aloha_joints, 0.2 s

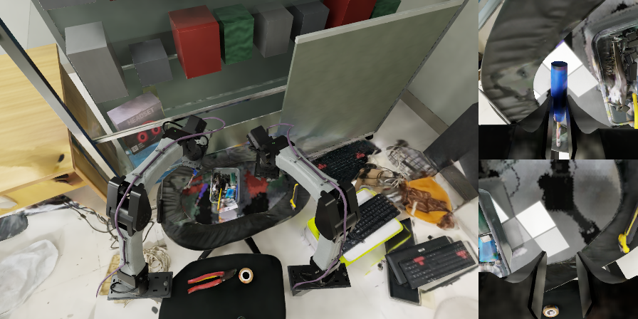R joints 29 103 91 -62 14 38, 334 -144 534, 35 -8 -94, -19 -98 1, 34. L joints -26 115 105 -59 -2 -4, 392 119 526, 33 -13 -94, -38 -92 -1, 13. Camera -150 -11 1383, 56 -4 -83, -5 -100 1
[-0.461, 2.015, 1.827, -1.028, -0.030, -0.066, 0.15, 0.511, 1.802, 1.581, -1.076, 0.240, 0.671, 0.39]

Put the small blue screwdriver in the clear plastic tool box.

[-0.545, 2.055, 1.916, -1.079, -0.112, -0.295, 0.00, 0.427, 1.712, 1.443, -1.014, 0.221, 0.600, 0.40]
